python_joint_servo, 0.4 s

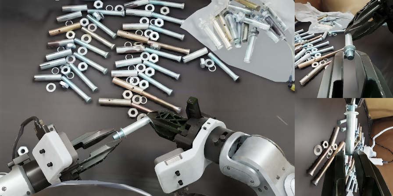R joints -24 -30 17 -7 -40 -29 43, 269 -12 90, 38 79 -48, 49 27 83, 10. L joints 0 46 -23 -18 -29 -8 -23, 233 47 96, 58 -80 -14, -81 -59 0, 12. Camera 85 -19 759, 31 3 -95, 9 -100 0
right.servo_j([-0.424, -0.518, 0.300, -0.117, -0.701, -0.508, 0.744])
right.gripper.move(0.010)
left.servo_j([0.007, 0.797, -0.408, -0.318, -0.513, -0.135, -0.408])
left.gripper.move(0.012)

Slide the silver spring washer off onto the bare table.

right.servo_j([-0.424, -0.517, 0.298, -0.109, -0.702, -0.516, 0.739])
right.gripper.move(0.000)
left.servo_j([0.055, 0.828, -0.377, -0.332, -0.534, -0.170, -0.429])
left.gripper.move(0.005)
